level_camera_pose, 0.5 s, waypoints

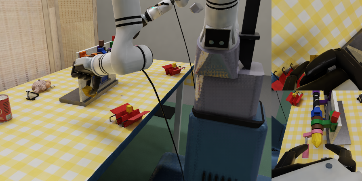R -32 169 1171, -21 70 -69, -92 9 37, 38, tips -7 70 134, -6 129 141, -14 89 85, -32 88 81, -51 93 79. L -154 282 734, -10 98 18, -43 -21 88, 25, tips 14 72 133, 16 120 140, 20 86 84, 37 87 77, 55 94 72. Camera 391, 0 35 93, 100 0 0
R492542543479570431408509537038t500500500i500500500m500500500r500500500l500500500 L462571434490598518457479588025t500500500i500500500m500500500r500500500l500500500

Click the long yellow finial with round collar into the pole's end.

R492542543479570431408509537043i500499500 L458558440489590542431462562000
